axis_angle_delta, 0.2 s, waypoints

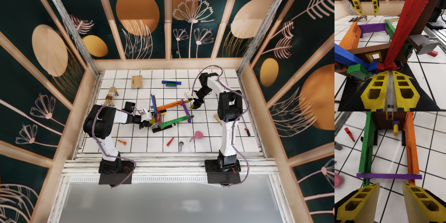R 377 -139 84, -19 58 -79, 95 33 1, 43. L 274 98 40, 4 -90 -43, -100 -5 0, 4. Camera -182 3 951, 51 1 -86, -1 -100 -1

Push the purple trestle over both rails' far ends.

right position: -0.4 -0.7 0.5; rotation: -0.51 0.43 -0.74 1.4; gripper: 4.3
left position: 0.0 0.0 0.0; rotation: 0.10 -0.40 0.91 0.3; gripper: 0.3
